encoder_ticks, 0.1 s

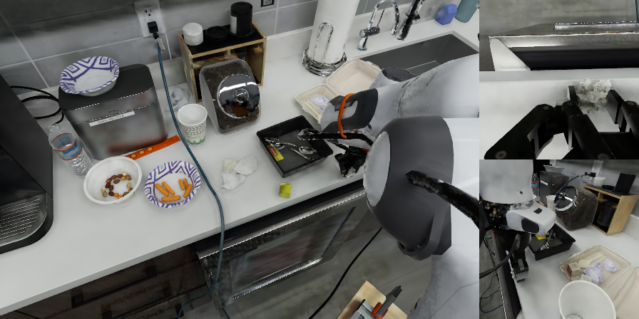R joints -49 18 -8 -123 5 141 -38, 317 -472 17, 0 0 -100, 39 92 0, 34. Camera 165 112 759, 43 -41 -80, -68 -73 0
1495,2250,1961,650,2108,3655,1618,34

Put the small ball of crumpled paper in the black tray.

1497,2227,1959,650,2101,3632,1623,0
